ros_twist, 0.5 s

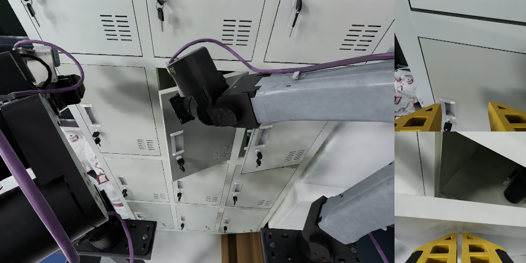R 285 71 188, 80 32 -51, 48 -85 21, 0. L 308 387 201, 93 17 -32, 20 -98 8, 35. Camera -143 25 525, 68 3 -73, 6 -100 2

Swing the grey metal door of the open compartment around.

right_twist: {linear: {x: 0.096, y: 0.030, z: -0.059}, angular: {x: 0.10, y: -0.06, z: -0.14}}
right_gripper: {position: 0.000}
left_twist: {linear: {x: 0.000, y: 0.000, z: 0.000}, angular: {x: 0.00, y: 0.00, z: 0.00}}
left_gripper: {position: 0.035}
